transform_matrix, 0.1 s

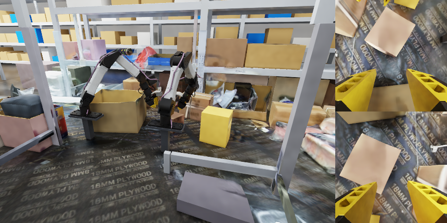R 372 -276 165, 6 45 -89, 100 0 7, 62. L 310 -97 181, 1 -51 -86, -100 -9 4, 62. Camera -907 -541 665, 89 25 -38, 28 -96 0
right matrix: -0.036 0.997 0.061 0.372 0.893 0.005 0.450 -0.276 0.448 0.071 -0.891 0.165; gripper: 0.062
left matrix: 0.099 -0.995 0.007 0.310 -0.855 -0.089 -0.511 -0.097 0.509 0.045 -0.860 0.181; gripper: 0.062

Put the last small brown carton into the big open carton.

right matrix: 0.029 1.000 0.006 0.350 0.900 -0.028 0.434 -0.305 0.434 -0.007 -0.901 0.130; gripper: 0.063
left matrix: 0.065 -0.998 0.010 0.308 -0.871 -0.061 -0.487 -0.111 0.487 0.023 -0.873 0.145
